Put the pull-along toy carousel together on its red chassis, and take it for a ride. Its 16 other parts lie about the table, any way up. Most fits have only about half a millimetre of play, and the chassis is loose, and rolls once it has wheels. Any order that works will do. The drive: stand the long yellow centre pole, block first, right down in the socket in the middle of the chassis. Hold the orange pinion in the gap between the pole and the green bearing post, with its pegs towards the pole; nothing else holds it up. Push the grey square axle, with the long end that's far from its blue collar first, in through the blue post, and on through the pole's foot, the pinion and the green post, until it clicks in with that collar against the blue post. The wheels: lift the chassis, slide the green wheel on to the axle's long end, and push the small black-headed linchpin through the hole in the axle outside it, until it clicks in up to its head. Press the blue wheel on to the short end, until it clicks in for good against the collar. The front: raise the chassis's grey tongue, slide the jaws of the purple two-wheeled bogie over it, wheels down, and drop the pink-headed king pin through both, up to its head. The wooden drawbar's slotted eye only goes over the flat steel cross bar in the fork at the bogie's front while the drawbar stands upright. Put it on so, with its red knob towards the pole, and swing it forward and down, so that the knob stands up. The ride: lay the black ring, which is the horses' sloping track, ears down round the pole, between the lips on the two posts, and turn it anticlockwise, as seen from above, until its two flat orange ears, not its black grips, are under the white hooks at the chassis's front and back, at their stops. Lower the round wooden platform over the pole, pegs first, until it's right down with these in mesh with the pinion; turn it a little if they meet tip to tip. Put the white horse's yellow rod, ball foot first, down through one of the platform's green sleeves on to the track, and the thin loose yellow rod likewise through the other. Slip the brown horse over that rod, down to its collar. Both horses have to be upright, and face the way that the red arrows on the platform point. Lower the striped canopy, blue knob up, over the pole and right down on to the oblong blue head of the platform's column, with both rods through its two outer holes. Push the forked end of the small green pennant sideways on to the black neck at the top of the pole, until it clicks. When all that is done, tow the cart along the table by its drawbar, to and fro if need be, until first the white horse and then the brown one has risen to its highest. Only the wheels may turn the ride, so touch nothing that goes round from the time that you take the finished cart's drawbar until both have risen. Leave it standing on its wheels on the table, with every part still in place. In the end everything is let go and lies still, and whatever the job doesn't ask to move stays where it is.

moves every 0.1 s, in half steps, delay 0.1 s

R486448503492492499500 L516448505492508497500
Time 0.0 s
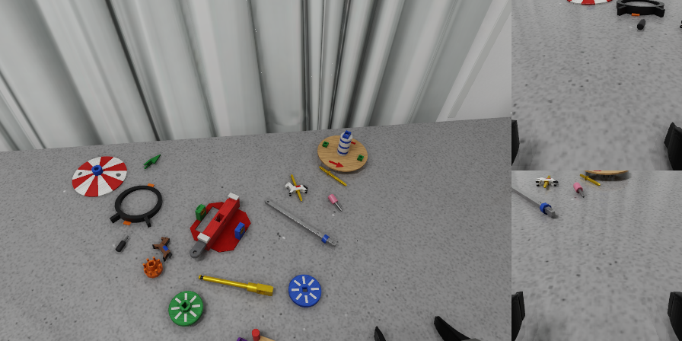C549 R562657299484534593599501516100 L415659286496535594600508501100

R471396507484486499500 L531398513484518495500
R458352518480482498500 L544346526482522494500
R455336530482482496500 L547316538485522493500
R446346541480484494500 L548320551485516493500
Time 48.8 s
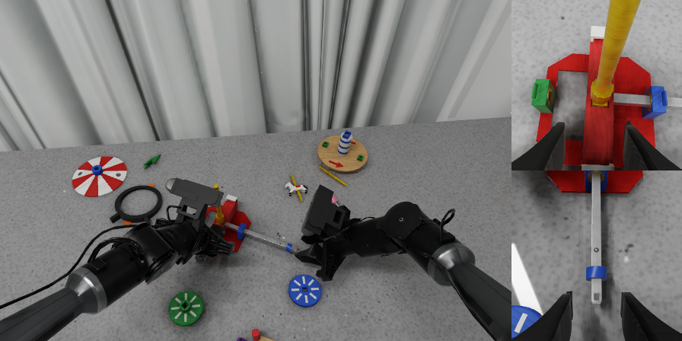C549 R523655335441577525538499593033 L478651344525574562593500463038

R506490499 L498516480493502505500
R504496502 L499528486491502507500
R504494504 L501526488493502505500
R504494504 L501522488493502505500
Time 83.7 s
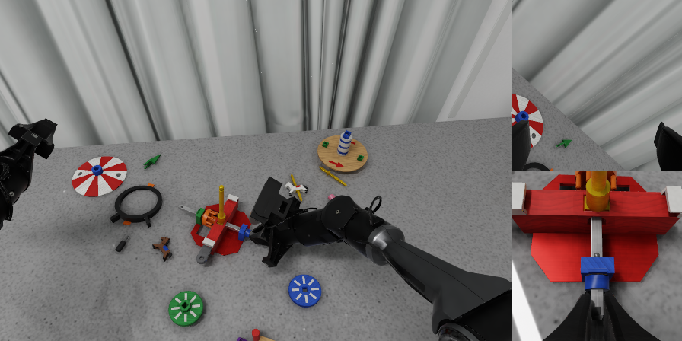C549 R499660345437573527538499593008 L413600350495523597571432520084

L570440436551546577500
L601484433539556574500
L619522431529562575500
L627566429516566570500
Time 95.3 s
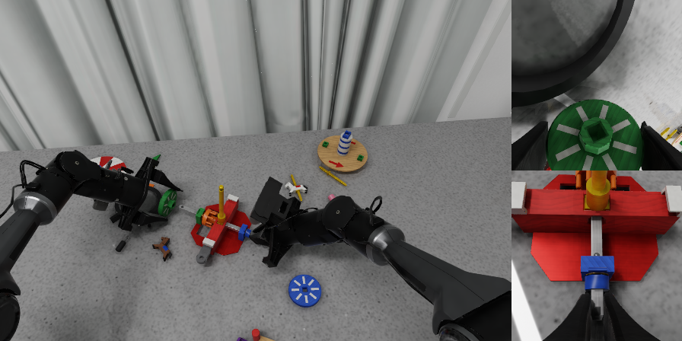C549 R499660344437573527538498593008 L455657363558577526536447577060

L516500496
L520500496
L520500498
L520500498
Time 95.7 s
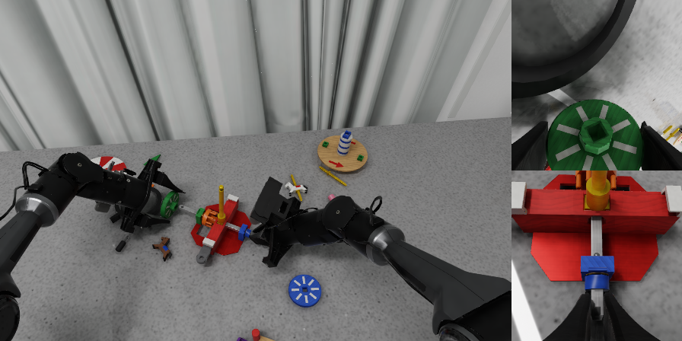C549 R499660344437573527538498593008 L457657362559577526537447576060

L520500496
L518500498
L522500496
L525502492
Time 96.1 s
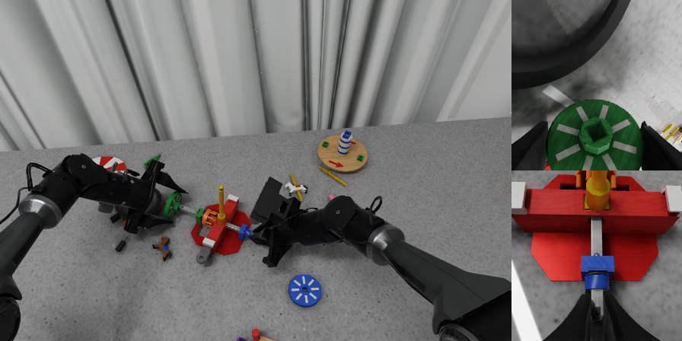C549 R499660344437573527538498593008 L459657362558577527536446576060

L523502492
L525502490
L525502490
L523502492
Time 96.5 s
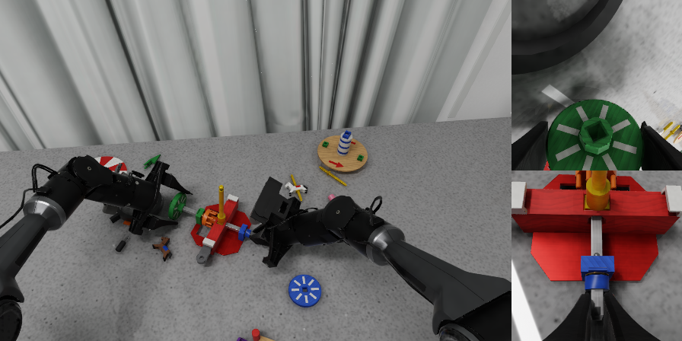C549 R499660344437573527538498593008 L461657361558577527536446576060

L523502492
L523502492
L521502494
L521502492
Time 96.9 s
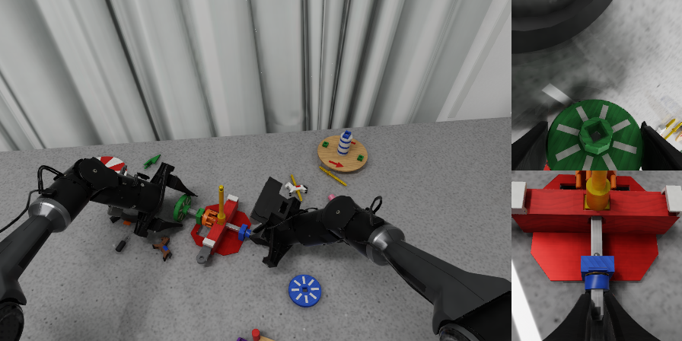C549 R499660344437573527538498593008 L463657360559577526536446576060

L521502492
L521502494
L521502492
L523502492
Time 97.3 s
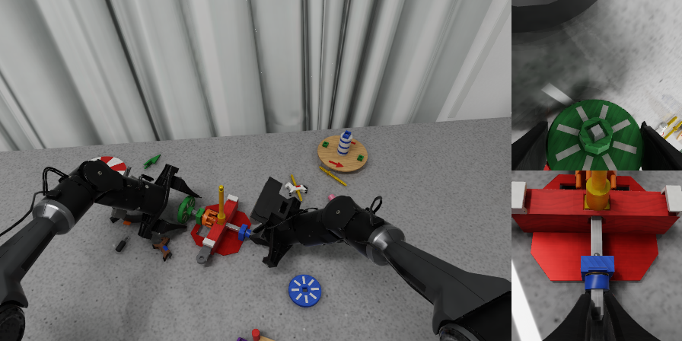C549 R499660344437573527538498593008 L465658359559577526536446576060

L521502492
R498500500 L521502492498502500490
R496498502500500502493 L521502490
R494496501 L521502488496504498490
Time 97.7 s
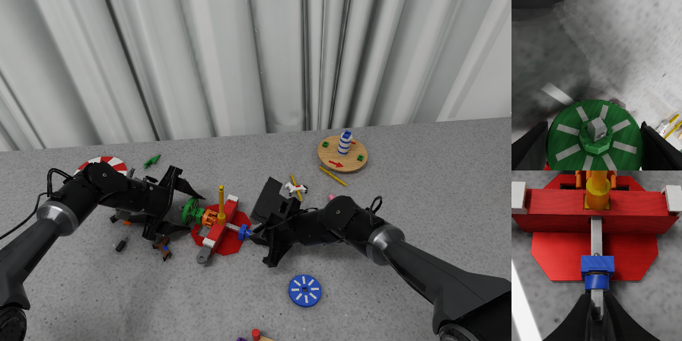C549 R499660344437573527538498593008 L467658358559576526536446577060

R496496500 L519502488
R496496502 L519502490
R496496502 L519502490
R496496502 L519500490
R496496502 L519500490
R496496502 L519500490
R496496502 L517500492
R496496502 L515500493
R496496502 L515500493
R500500500 L500500500500500500490
L500500500
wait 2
R498502500 L498500502
R498502500498500500493 L493500505502498500490
R496500500 L500500502
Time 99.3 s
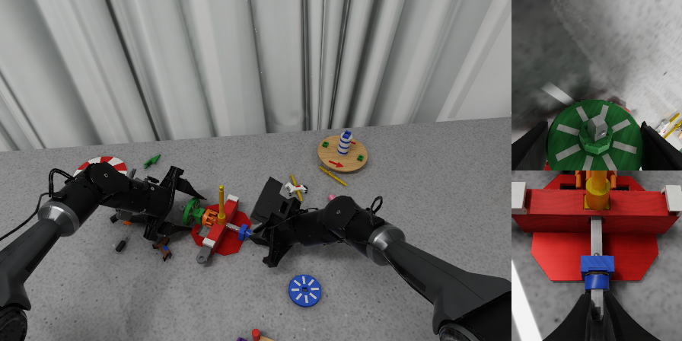C549 R499660344437572527538499593008 L468658358559576526535446577060

R494498499 L504500498500502500490
R492496501500500500493 L509500493
R492494501 L513500489496504498490
R490492503502500502493 L517500488496504498490
R490492503 L522500484496506498490
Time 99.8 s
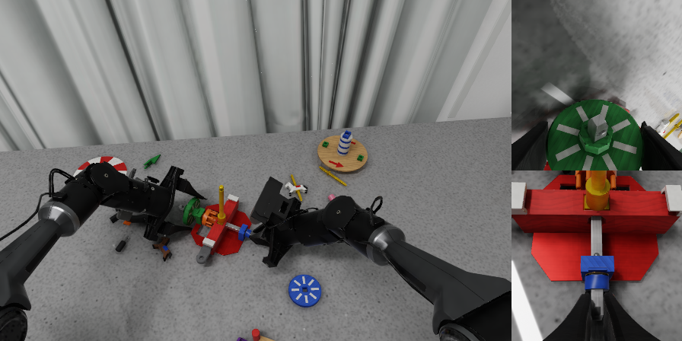C549 R499660344436572527538499592008 L468658358559576526535446577060

R490490503 L524500480494506495490
R488490503 L524502482494506495490
R488492503 L524500482494506497490
R488490503 L524500482494506497490
R488490503 L524500482494506495490
R488492503 L524500482496506496490
R490490503 L524500482496506498490
R490490503 L524502482496508498490
R488492503 L524502482494506495490
R486488503502498502507 L528500479494508495507
R484486503 L532500475494510495500
R482486502504498504500 L537502471492510495500
R482482504504500504500 L541502468493512493500
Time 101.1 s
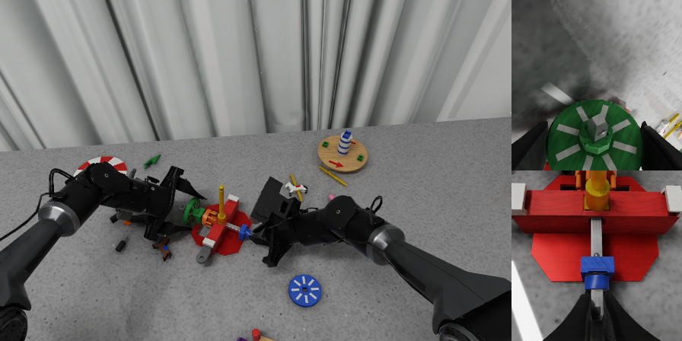C549 R499660344436572527538500592008 L468658358559576526535446577060

R482482502504498504500 L541502468493512493500
R482484502 L539500467492512495500
R482484502 L539502467490510495500
R482484502 L539502467491510493500
R482484502 L541500468493512493500
R482484502 L539502467492512495500
R482484502 L539502467492512495500
R482484502 L539500467491512493500
R482484502 L541502468493512493500
R492494501502498500500 L513500489498504498500
R502504500500498498500 L485500509502498502500
L489502507502498502514
L493500505502498502512
L487500507502498502506
L481500508
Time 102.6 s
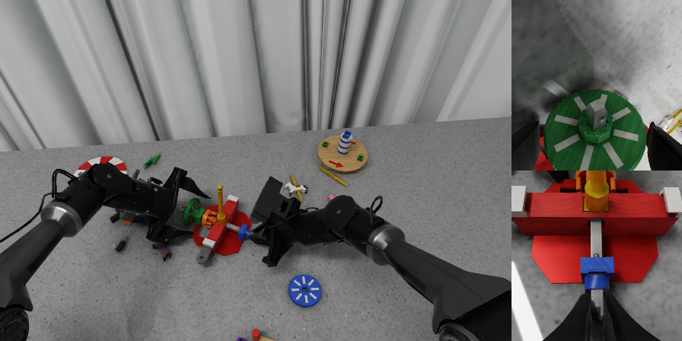C549 R499660344436572527538500592008 L470658357560576525536447577071

L483500508
L483500510
L462474500
L443448491
L416432476521508514500
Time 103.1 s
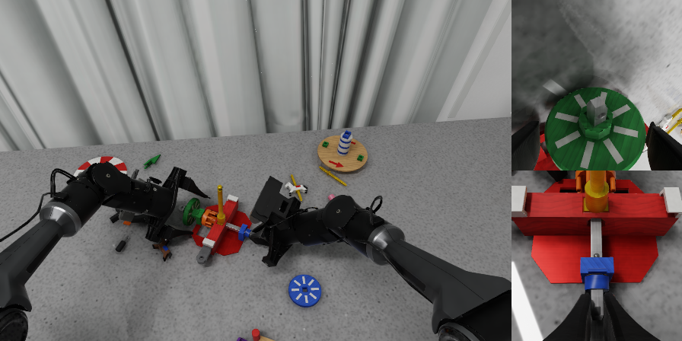C549 R499660345436572527538500592008 L468655356560576524536447577071

L395430468538520526500
R500500500 L393452464551532539495
R498500500498500498500 L401474461554538547495
L411496464552540551494
